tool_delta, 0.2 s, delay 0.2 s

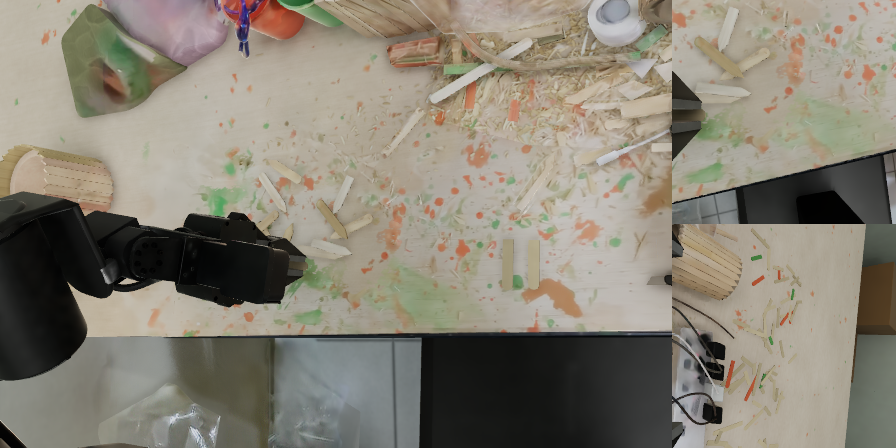R 137 476 207, -16 56 81, 98 -3 22, 107. L -412 669 31, 19 98 -3, -17 1 -98, 9. Camera 718, -46 88 9, 88 47 0

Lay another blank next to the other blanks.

L571496516487501557496
